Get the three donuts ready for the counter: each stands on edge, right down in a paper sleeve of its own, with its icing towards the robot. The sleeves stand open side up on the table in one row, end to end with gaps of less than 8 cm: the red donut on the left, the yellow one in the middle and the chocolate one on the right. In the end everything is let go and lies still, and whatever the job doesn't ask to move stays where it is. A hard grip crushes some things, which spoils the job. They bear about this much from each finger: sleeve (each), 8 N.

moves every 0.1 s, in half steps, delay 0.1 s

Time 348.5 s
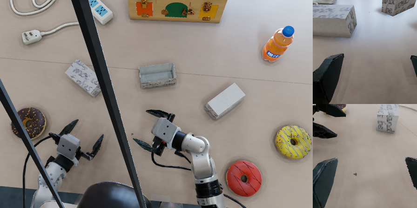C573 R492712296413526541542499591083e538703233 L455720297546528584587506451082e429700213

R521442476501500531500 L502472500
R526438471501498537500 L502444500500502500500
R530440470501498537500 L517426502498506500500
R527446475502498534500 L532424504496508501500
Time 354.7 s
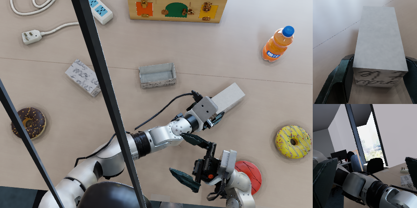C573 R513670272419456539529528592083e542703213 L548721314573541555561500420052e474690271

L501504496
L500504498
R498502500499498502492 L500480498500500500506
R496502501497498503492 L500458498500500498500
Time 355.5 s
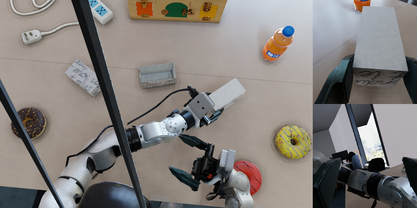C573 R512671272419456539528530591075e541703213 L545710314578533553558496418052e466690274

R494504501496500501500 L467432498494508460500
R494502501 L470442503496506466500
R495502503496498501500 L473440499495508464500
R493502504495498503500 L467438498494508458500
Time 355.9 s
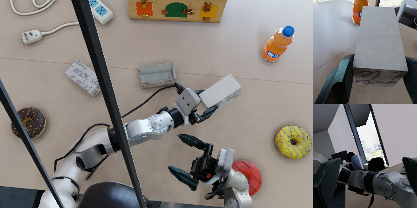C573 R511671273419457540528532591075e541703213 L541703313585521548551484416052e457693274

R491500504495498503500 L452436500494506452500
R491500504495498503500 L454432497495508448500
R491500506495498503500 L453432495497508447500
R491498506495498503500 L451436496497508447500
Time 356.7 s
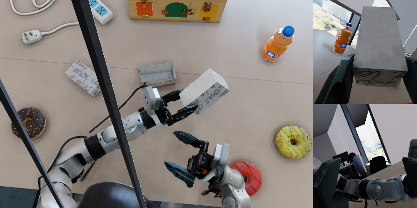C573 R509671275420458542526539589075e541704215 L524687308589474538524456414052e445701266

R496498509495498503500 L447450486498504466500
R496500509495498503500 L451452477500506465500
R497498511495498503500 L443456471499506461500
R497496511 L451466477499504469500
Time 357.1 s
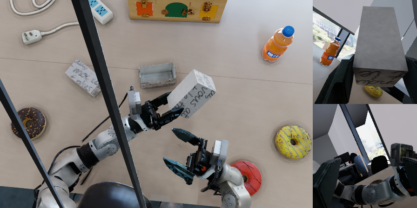C573 R509671277420458542524542588075e541704217 L515680303583456535510450414052e441704260

R497496511495500503500 L451462471498504468500
R498494515493498504500 L447462462497506462500
R497494511 L455470470496504468500
R499496511 L462470470499502469500
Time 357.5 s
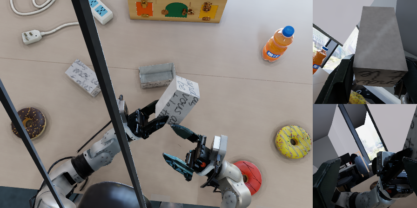C573 R508670279420458543523545586075e541703219 L507675297574442533498448414052e438706254

R499496511494500501500 L463474468497504472500
R500498516494500501500 L464472462499506469500
R502502518494504500500 L475474467502508477500
R505506521493506498500 L481472464507508478500
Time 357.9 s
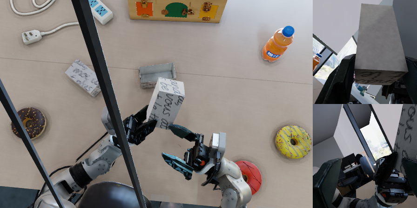C573 R507668278419456539517545588073e542703221 L502673295566435538493445417052e437708249

R508508523491508498500 L484472461507510478500
R509510527491510498500 L485472456507512478500
R512512530489512497500 L487472458509512477500
R512514530489512497500 L491470455509514479500
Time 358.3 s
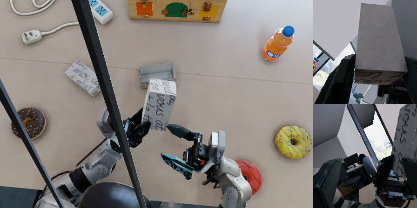C573 R507666278419454536515544589073e542703222 L499672294561431540490444418052e437709246

R510516531488512495500 L492470452512514481500
R510518531488514495500 L492470451512514481500
R499498504 L490496486498502490500
R501498504 L493498489499502494500
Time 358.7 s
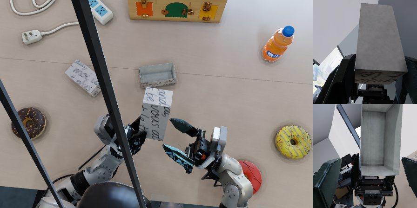C573 R508669282420460545522550584074e543703223 L498668287555423531479450416052e438709245

L497500495
L497502497
L497504497
L497504497
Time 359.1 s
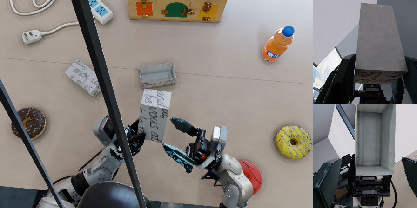C573 R508669283420459545522549584074e543703223 L498668287555422531478451416052e438709244

hold
hold
hold
hold
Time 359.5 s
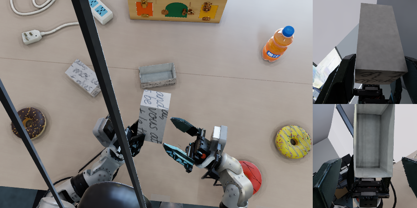C573 R508669283420459545522549584074e542703224 L497668286555422531477450416052e438709244

hold
R492498508501492506500
R485496516500486510500
R471492524500488508500
R459486527499494504500
R459484525
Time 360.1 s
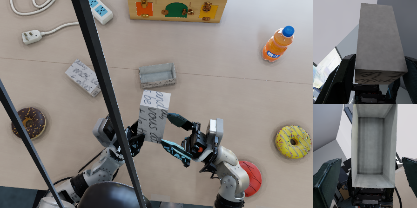C573 R504666286420454538513549586074e541703229 L497668286555422531477450416052e438709244

R464486519
R470490514
R473490509
R483494504
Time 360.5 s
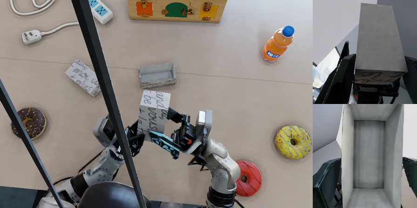C573 R500664289420455539514550586074e538703233 L497668286555422531477450416052e438709244

R490496500
R494498500500498500477
R493498498500498500477
R495498497500498500487
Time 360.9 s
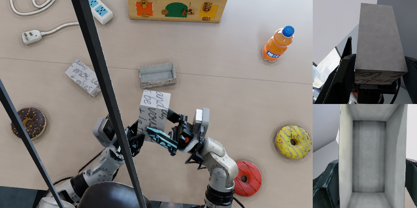C573 R498663289420455539513550586059e538703234 L497668286555423532478450416052e438709244

R496500501
hold
hold
R498502500500500500507 L502498500500502500522
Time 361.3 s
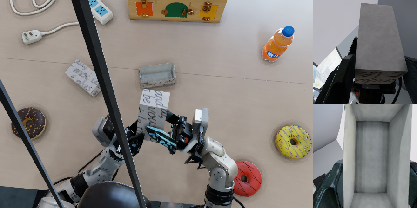C573 R498663289420454538513549586054e538703234 L497668287554423532478450416052e438709244

L502498500500502500522
L500500502498500500512
hold
hold
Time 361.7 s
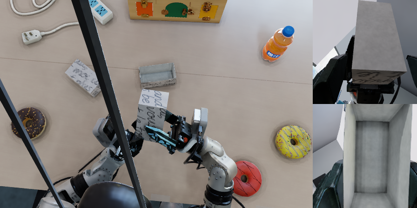C573 R497663289420455538513550586054e538703234 L497668286555422531477450416072e438709244

hold
L484524492
L467548482
L467548484
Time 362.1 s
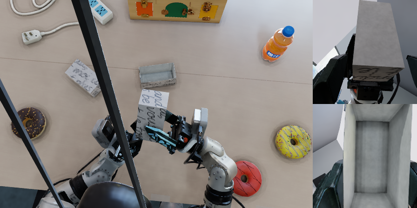C573 R498663289420455538513549586054e538703234 L495672285555423532477449417072e436709241

L463548484497492503500
L457554486493486506500
L465544490493488506500
R502508500500498490500 L466536502490482511500
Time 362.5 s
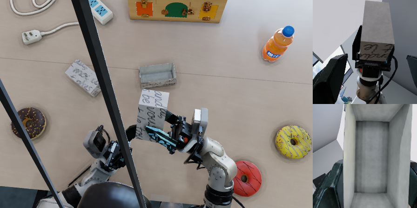C573 R498663289420455538513550586054e539702234 L489681282555426538482445418072e431707234

R502516500501496479500 L460538514484474516500
R504528499502492467500 L454538522481468521500
R506534499503490462500 L457530527481468521500
R510542498502490458500 L462524528481468521500
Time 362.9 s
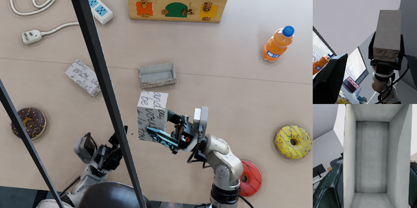C573 R498666289413465536517546587054e542700235 L482687285555436553499436424072e428705228

R514546497501490456500 L462522530481466521500
R520550497501490454500 L464520530481466523500
R524552498501490454500 L467520531481468523500
R529554499501490456500 L470518530481468523500
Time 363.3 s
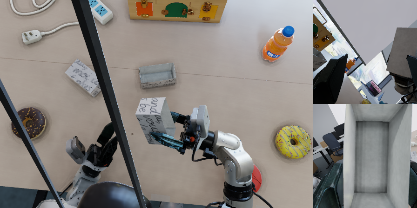C573 R502676288404494528523539589054e551693236 L475692291549454574525426438072e426703224

R533554500503490456500 L470516530479468524500
R539556500503492456500 L470514528479468524500
R543556500503492456500 L472512528479468524500
R543552500503492456500 L474514529480468526500e513504486
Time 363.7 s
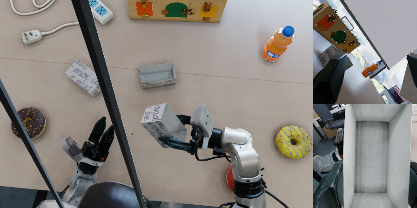C573 R508686287404519521526531591054e556686236 L470695297538472588545423456072e426702222

R542546502505490453500 L474514529479468524500e516508490
R540544502505492453500 L474514529480468526500
R542542502505492453500 L476512529478468526500
R542542502505492455500 L475512533477468524500
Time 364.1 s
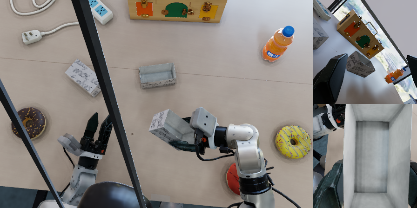C573 R514695286412545515527522594054e558681237 L466698302523490597562425477072e428704223

R544542503505492455500 L472514536477468524500
R546544503505492455500e513464501 L469518541478468526500
R550546504507492453500e513462501 L467518541478468526500
R552550503507492453500 L469518543477466524500
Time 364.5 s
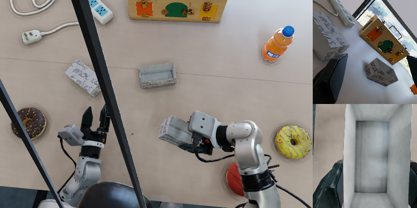C573 R520702286424564510525514596054e560677237 L462700309508503600573431497072e431706228

R550554504505492455500 L469520541475466525500
R549552506507494453500 L471522540473466525500
R546548509507494453500 L471522540474466527500
R533528508507496469500 L473520540474466527500
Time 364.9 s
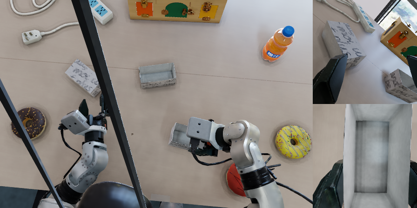C573 R528714285446584506520506598054e561674238 L458703318485519597580444523072e437709240

R521508509506500484500 L472520538473464525500
R511494512507502494500e504484501 L474520535473464525500
R509492510505504497500e504482501 L476520535475464525500
R506492509 L477518533476466527500
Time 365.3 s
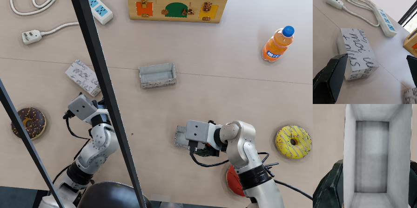C573 R530716285452587506518503598054e561673238 L455705325463529588579460546072e445709251

R504492509 L481516530475468525500e560488541
R504492509 L484512518482476517500e551494522
R504492507 L485510514484478516500
R503494505 L484504516486478518500
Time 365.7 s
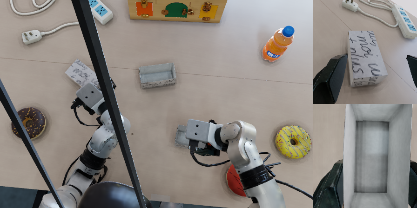C573 R530715286452587508519502598054e561672238 L453707329447534577574475562072e453707257

R503498503 L492504518487480516500
R502498501 L492506510491486513500e536490512
L494504510491486513500e539488509
L495500512489484513500
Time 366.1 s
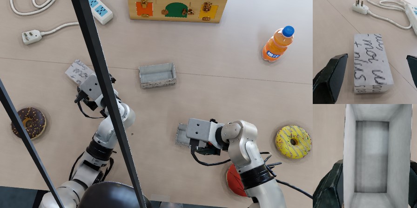C573 R531715286452587509520501598054e561672238 L452709331438536569569485571072e458704262

L492498516487482516500
Re502488500 L497502511489486513500
Re502488500 L500500506496492509500
R497504497 L503496503e516494500
